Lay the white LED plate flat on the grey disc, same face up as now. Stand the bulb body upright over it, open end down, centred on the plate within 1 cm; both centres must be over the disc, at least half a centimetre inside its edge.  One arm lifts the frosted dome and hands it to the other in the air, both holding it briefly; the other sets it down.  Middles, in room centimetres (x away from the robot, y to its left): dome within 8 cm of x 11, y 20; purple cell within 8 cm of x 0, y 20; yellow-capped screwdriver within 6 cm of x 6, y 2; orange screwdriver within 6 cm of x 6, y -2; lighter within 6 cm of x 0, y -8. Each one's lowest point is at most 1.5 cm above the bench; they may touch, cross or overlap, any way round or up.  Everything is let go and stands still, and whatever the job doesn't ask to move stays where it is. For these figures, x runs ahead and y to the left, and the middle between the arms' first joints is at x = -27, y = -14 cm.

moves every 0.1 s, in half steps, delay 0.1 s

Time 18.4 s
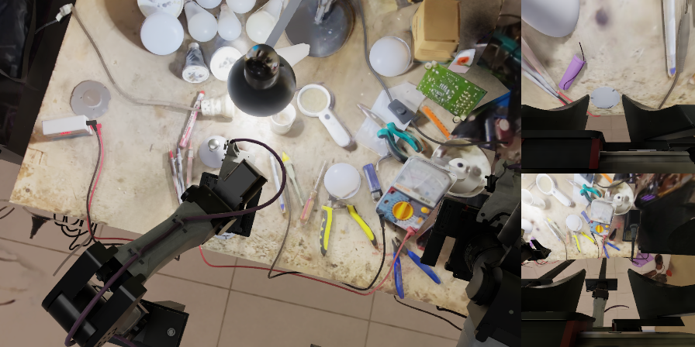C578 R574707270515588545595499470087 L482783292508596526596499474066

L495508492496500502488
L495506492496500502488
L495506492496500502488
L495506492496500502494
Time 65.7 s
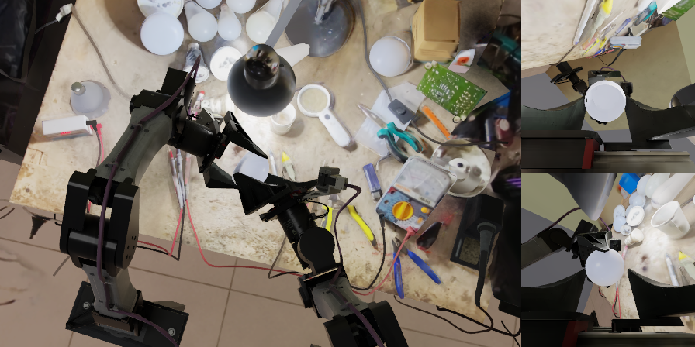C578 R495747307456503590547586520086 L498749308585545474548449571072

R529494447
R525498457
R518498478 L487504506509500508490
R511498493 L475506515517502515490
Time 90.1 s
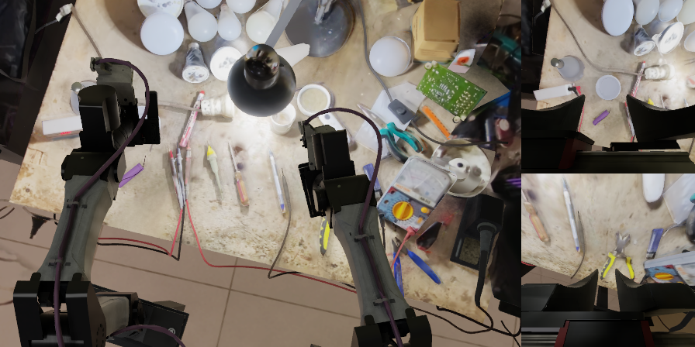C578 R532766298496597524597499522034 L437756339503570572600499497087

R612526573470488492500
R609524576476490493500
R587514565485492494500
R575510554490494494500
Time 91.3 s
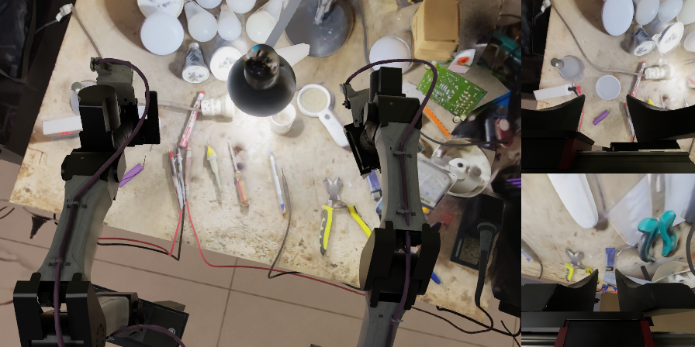C578 R556773314499600499596501529034 L437756339503570572600499497087

R507500500
hold
hold
hold
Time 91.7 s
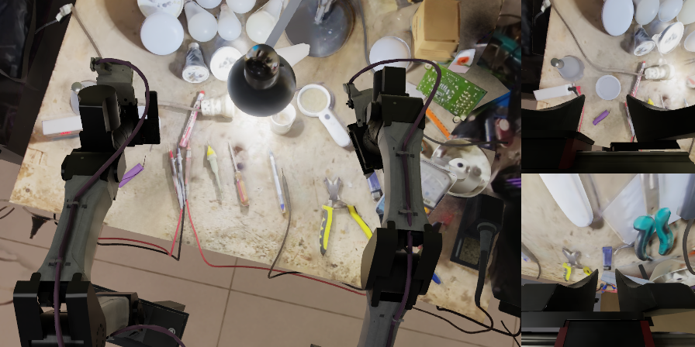C578 R557773314500600499596500528034 L437756339503570572600499497087

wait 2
R498514499
R501528498
R501544494
R500556484
R501556479493502500500
R501550479493502500500
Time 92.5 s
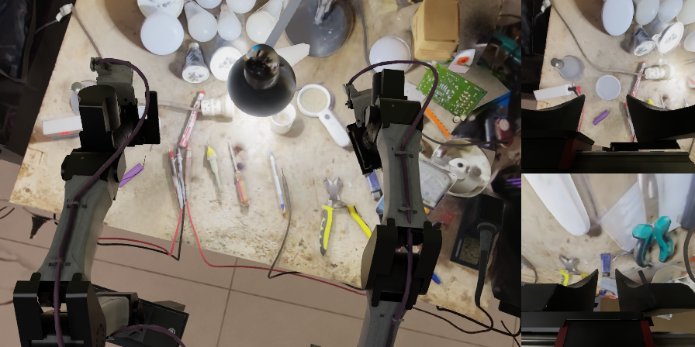C578 R557778315501600501596499528034 L437756339503570572600499497087

R500536481493502500500
R499524483495502501500
R497518485
R497516485
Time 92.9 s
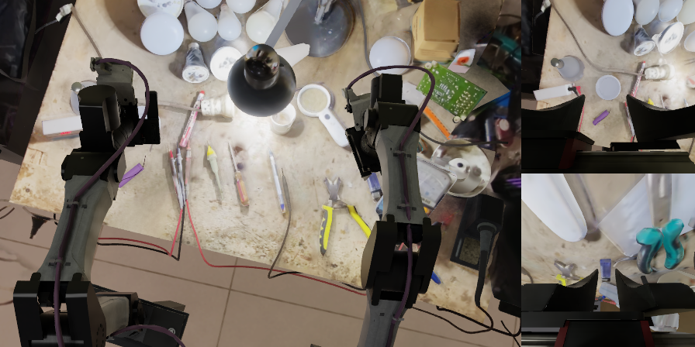C578 R557781314500600500596499528034 L437756339503570572600499497087

R497514485
R498512487
R499506490
R499502495
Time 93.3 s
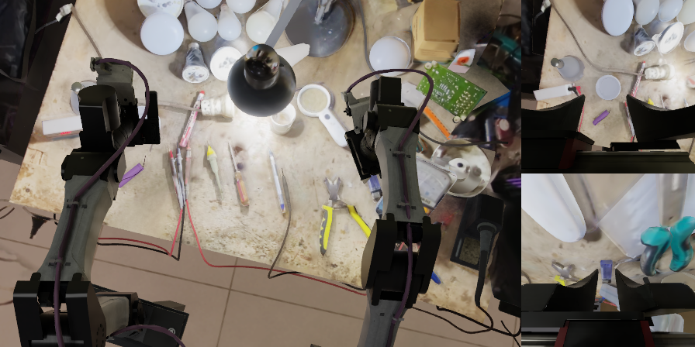C578 R557783313500600499596500528034 L437756339503570572600499497087

hold
hold
R499500497500500500492
R499500497498500499492
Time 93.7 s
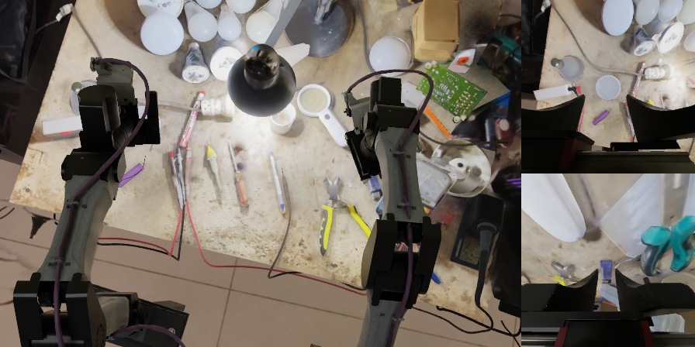C578 R558783313501600499596500528033 L437756339503570572600499497087

R498500496497500501484
R495500497499500502484
R494500499499500502486
R495500497499500502486
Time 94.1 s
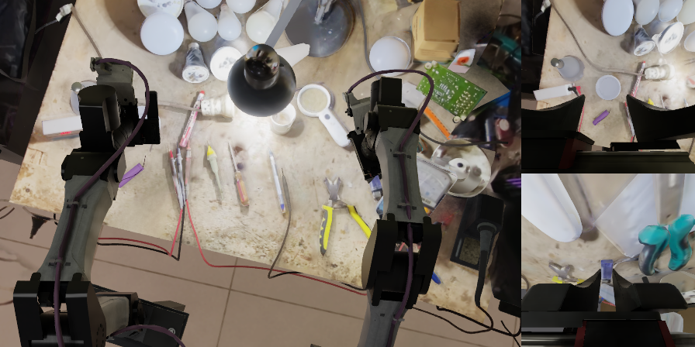C578 R558783313502600499596499528022 L437756339503570572600499497087

R494500499499500502492
R494500499499500502492
R496500500501500503492
hold
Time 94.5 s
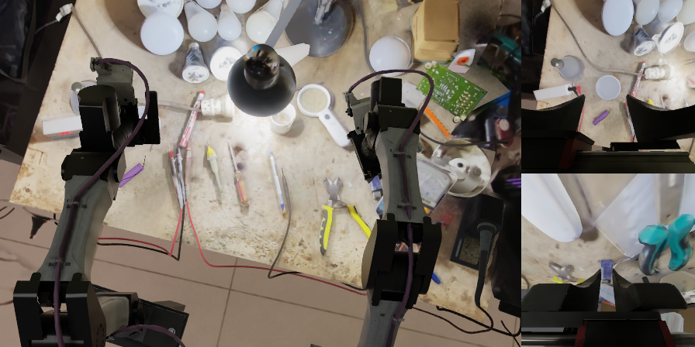C578 R558783313502600499596499528022 L437756339503570572600499497087

hold
R496500500
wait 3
R483492506
R466482510
R443466522
R423450543505500496490
R415446529510508494490
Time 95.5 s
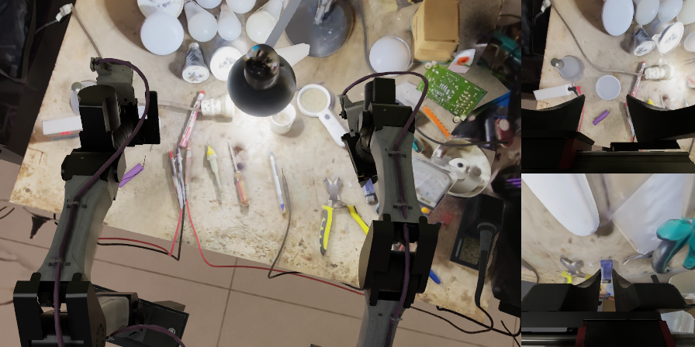C578 R552781311498600494596503527022 L437756339503570572600499497087

R418452498511520493490
R431458443509536493490
R438446417512548491490
R421440421515556490490
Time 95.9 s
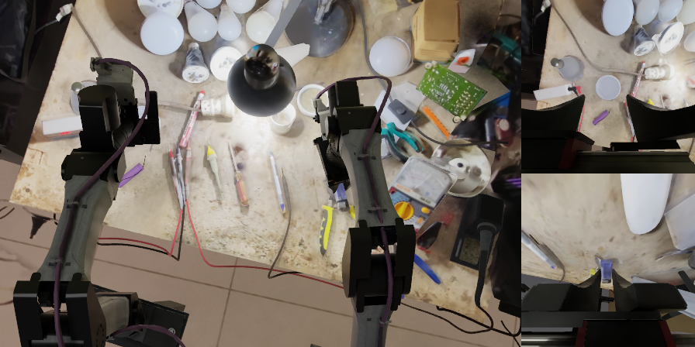C578 R538779304498600491598504519022 L437756339503570572600499497087

R400448437517558491490
R379472461514556492490
R369488474511554493490
R376498494511552493490
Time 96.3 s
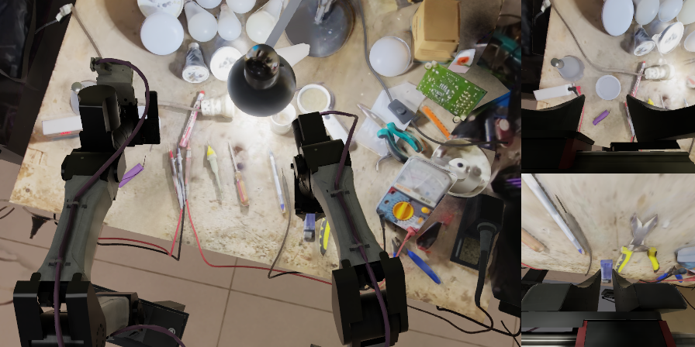C578 R521775291499600493600500495022 L437756339503570572600499497087

R388500501511552493490
R415510510511542493490
R434522517510530494490
R462536522510518494490
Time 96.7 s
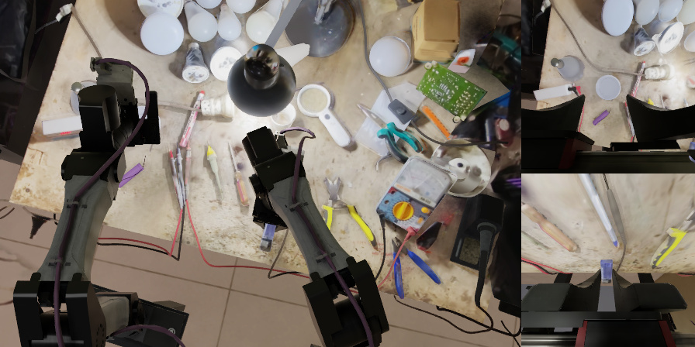C578 R503776287499600494597499476022 L437756339503570572600499497087

R481546521509510493490
R495532516507506492490
R503520511504504493490
R502508513504502493490
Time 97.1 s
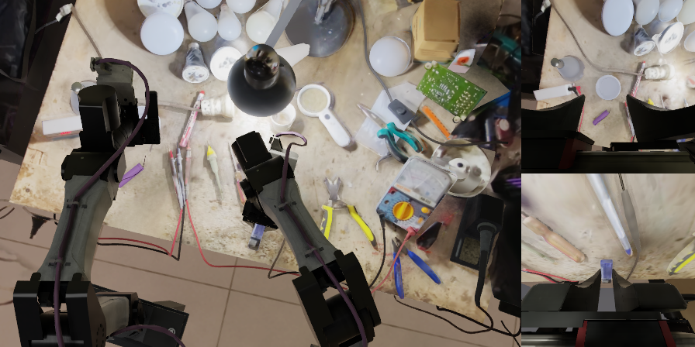C578 R499782288499600496595500470022 L437756339503570572600499497087

R500504516507500492490
R501504517507498492490
R501504517507498492490
R501502517506498494490
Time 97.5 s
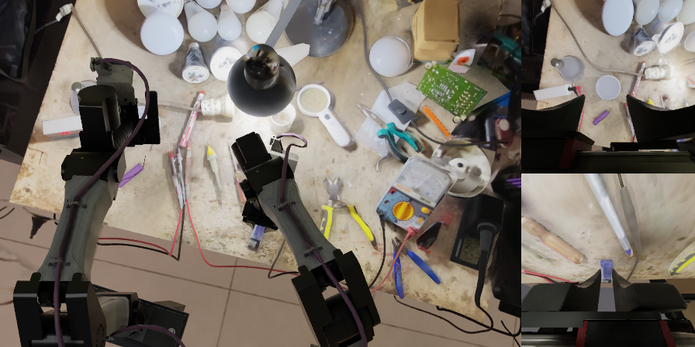C578 R499783287499600495595499469022 L437756339503570572600499497087

R500498519508498495490
R499494518508500498490
R499494513505500499490
R499494509
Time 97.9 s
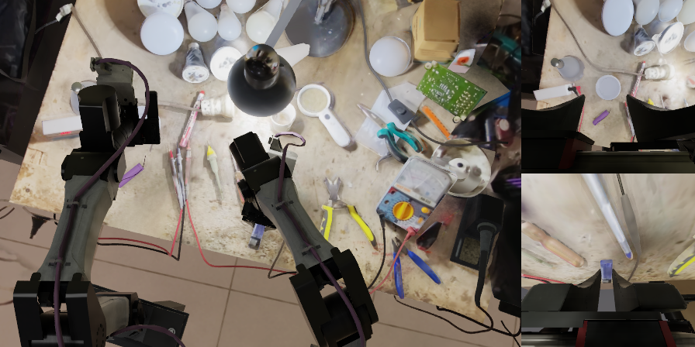C578 R499783288501600497595498469021 L437756339503570572600499497087

R499496506
hold
hold
hold
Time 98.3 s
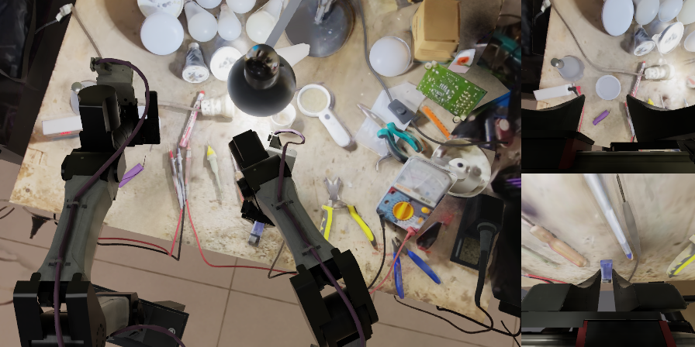C578 R499783290502600498595498469021 L437756339503570572600499497087

R499500497500500500527
R499500497500500500527
R499500497500500500518
hold
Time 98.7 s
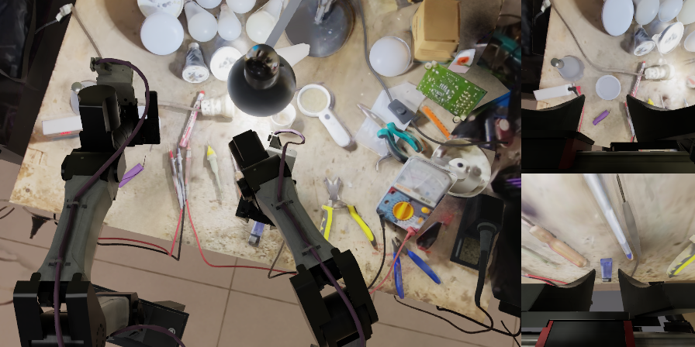C578 R499783290502600498595498469047 L437756339503570572600499497087

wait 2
R501482498
R501466498
R500434500
R495408509505500503500
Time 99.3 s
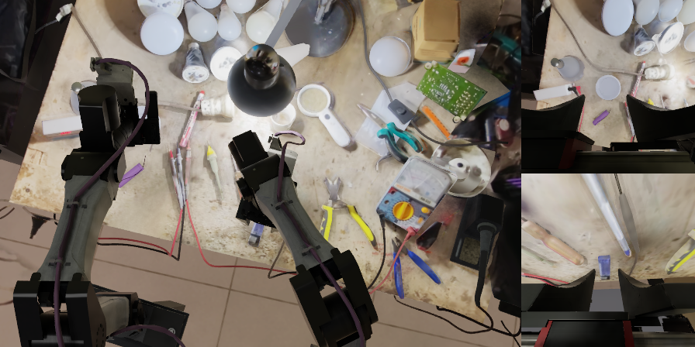C578 R500781288503600495595496469047 L437756339503570572600499497087

R486396492509500505500
R478392475514500508500
R475404464514500508500
R477422461512500507500
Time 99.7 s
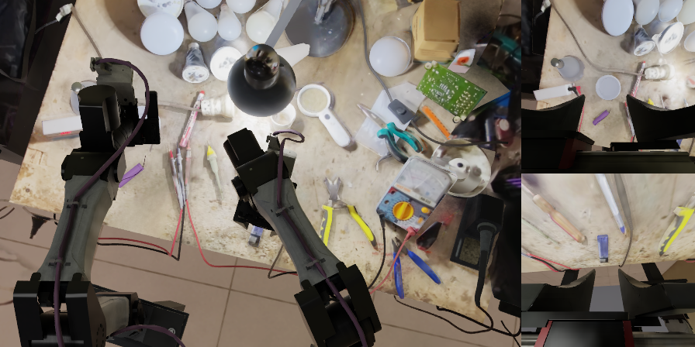C578 R498769285504600495595495470047 L437756339503570572600499497087

R488454472507502504500
R498476480
R506488485
R508490486
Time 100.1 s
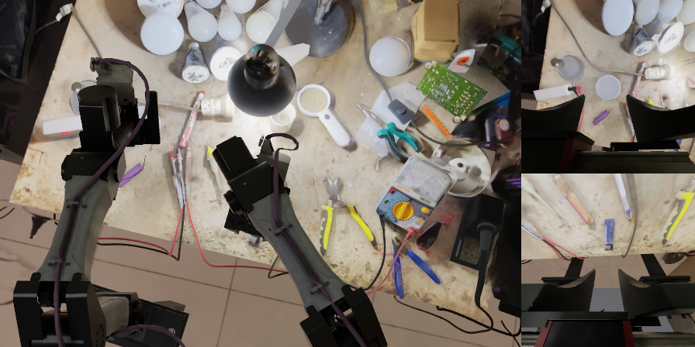C578 R495763282502600499595498470047 L437756339503570572600499497087

R507490488
R507488488
R504488493
R502488497
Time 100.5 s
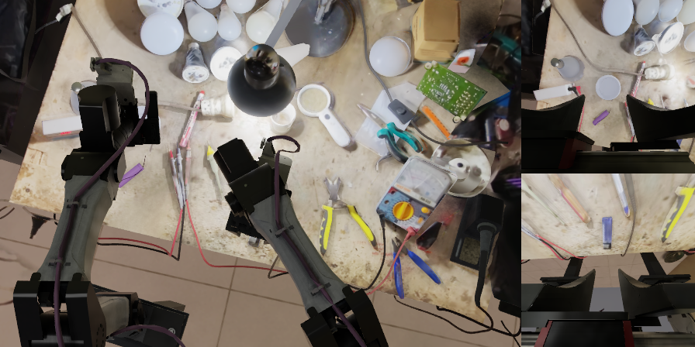C578 R495763281502600498595498470047 L437756339503570572600499497087

R501494498
hold
hold
hold
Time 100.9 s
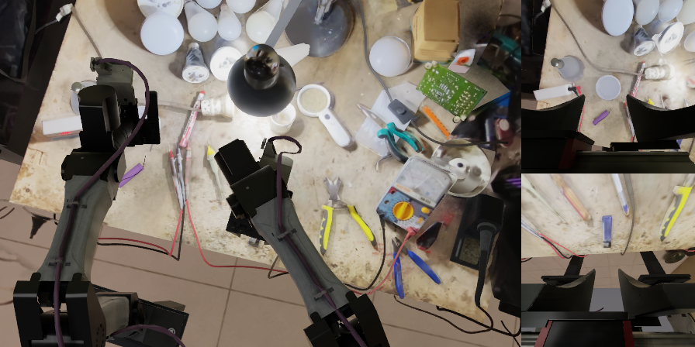C578 R496761281501600499595498470047 L437756339503570572600499497087

hold
hold
hold
hold
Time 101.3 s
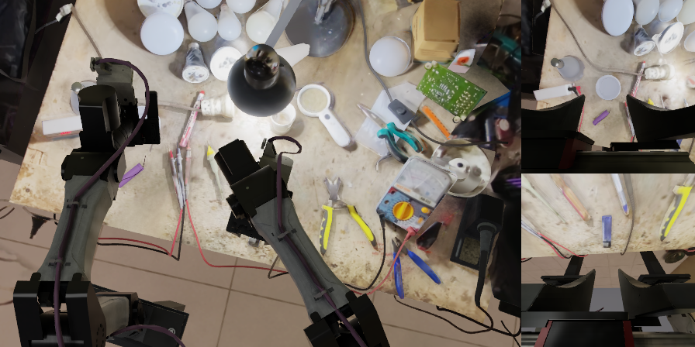C578 R496761280501600499595498470047 L437756339503570572600499497087

hold
hold
hold
hold
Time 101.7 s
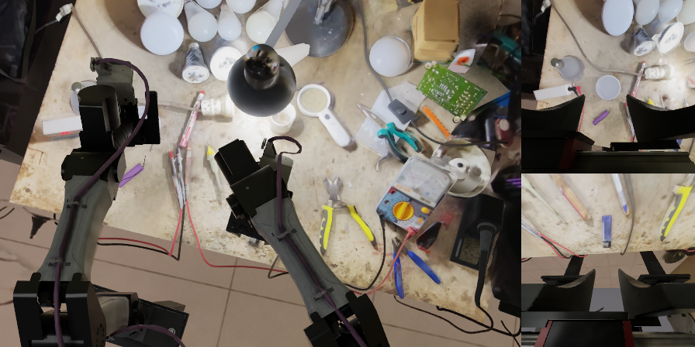C578 R496761280501600499595498470047 L437756339503570572600499497087

hold
hold
hold
hold
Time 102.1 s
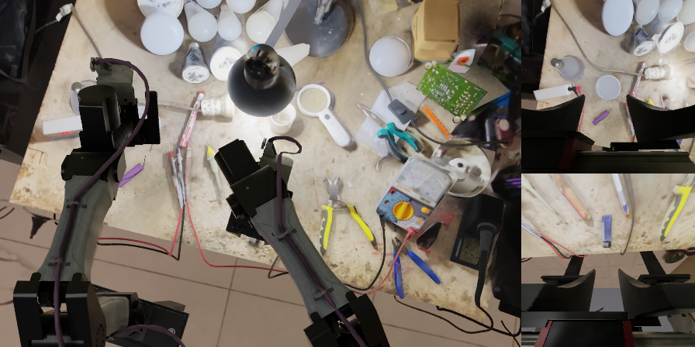C578 R496761280501600499595498470047 L437756339503570572600499497087

done
